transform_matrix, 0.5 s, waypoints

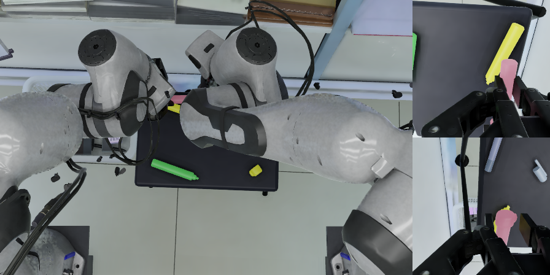R 343 6 -173, 0 27 -96, -100 0 0, 38. L 343 86 -184, 0 -27 -96, 100 0 0, 17. Camera -3 -18 1145, 19 1 -98, 0 -100 -1
right matrix: 0.004 -1.000 -0.001 0.343 -0.964 -0.004 0.267 0.006 -0.267 0.000 -0.964 -0.173; gripper: 0.038
left matrix: 0.002 1.000 0.000 0.343 0.963 -0.002 -0.269 0.086 -0.269 0.001 -0.963 -0.184; gripper: 0.017

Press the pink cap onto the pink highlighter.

right matrix: -0.136 -0.991 0.021 0.335 -0.974 0.137 0.180 -0.013 -0.181 0.004 -0.983 -0.165
left matrix: -0.180 0.983 0.038 0.285 0.961 0.184 -0.205 0.115 -0.209 -0.001 -0.978 -0.214; gripper: 0.000
